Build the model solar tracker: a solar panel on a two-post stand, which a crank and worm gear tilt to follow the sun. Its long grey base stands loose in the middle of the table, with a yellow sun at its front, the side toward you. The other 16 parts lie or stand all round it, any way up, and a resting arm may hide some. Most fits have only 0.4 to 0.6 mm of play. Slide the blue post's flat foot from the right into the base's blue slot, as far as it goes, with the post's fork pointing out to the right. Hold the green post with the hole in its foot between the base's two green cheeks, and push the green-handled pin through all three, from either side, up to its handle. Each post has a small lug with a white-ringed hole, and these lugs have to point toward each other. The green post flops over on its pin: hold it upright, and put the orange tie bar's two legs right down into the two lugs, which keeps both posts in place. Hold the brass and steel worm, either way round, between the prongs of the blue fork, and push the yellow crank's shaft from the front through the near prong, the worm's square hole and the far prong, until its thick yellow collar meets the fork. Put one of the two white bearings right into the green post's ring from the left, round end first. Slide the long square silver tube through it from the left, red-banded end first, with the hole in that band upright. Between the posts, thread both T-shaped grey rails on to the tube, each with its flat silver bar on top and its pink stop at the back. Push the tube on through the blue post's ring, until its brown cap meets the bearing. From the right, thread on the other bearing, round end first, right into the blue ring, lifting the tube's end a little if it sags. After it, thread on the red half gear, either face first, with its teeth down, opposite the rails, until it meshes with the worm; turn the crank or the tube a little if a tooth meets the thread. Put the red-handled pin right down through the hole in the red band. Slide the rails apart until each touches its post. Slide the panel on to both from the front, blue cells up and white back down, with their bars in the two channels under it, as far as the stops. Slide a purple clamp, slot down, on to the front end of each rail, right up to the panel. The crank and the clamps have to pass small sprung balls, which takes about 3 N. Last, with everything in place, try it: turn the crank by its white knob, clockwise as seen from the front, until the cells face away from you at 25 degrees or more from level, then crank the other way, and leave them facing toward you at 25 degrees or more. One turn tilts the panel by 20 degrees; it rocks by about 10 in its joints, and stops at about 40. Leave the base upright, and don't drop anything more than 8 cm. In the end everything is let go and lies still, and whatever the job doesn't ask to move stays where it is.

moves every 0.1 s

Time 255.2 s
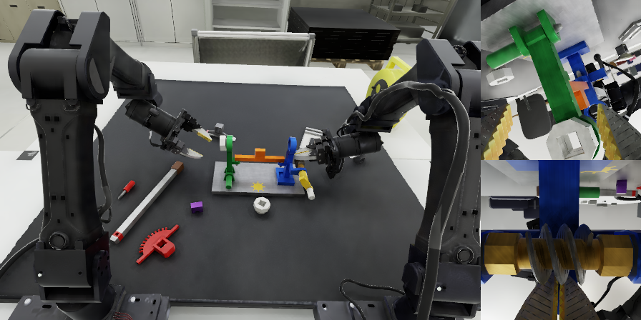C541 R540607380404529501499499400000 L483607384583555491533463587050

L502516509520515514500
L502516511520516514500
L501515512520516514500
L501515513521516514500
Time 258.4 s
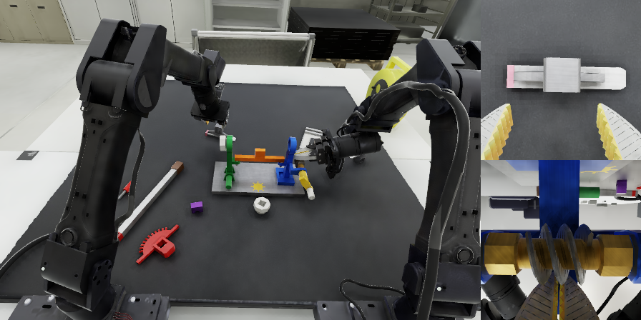C541 R540607380404529501499499400000 L486615426509588547597504474050

L506497508505502504500
L505496507504501503500
L506496505504501502500
L506496504503501502500
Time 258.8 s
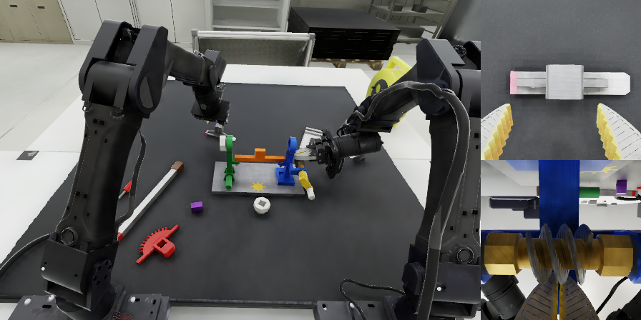C541 R540607380404529501499499400000 L486615427507587549596506474050

L506496504503501502500
L506496503503501502500
L505497503
L503498502
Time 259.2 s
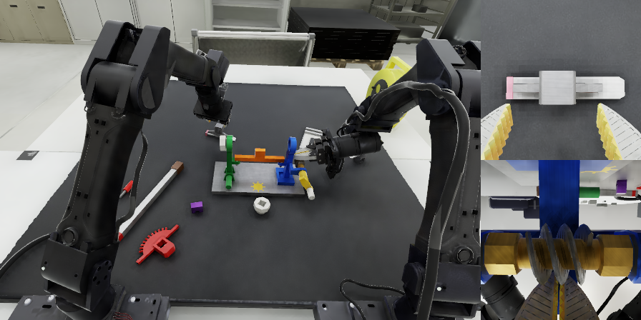C541 R540607380404529501499499400000 L487614428507586550596508473050

L500499502
hold
hold
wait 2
L501507504
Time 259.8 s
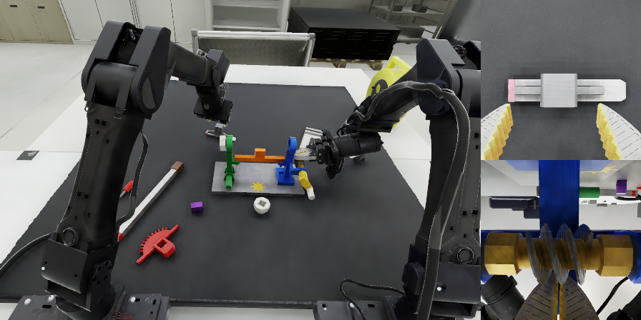C541 R540607380404529501499499400000 L487614428506586551596509473050

L502513508
L502515508499501499500
L500515506
L500510506
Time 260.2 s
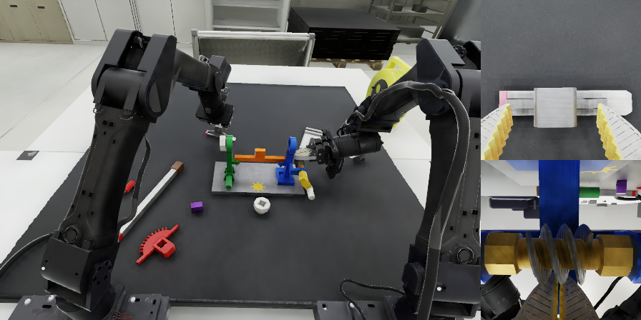C541 R540607380404529501499499400000 L488619431506586551596509473050

L501507505
L502507504
L501507504
L501507504
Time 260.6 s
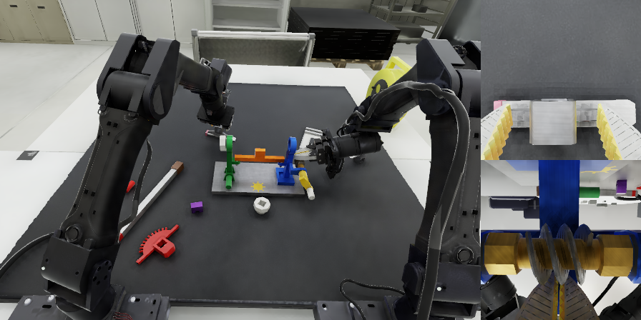C541 R540607380404529501499499400000 L489621432506586551596509472050

L501508504
L500505503
L500503501
hold
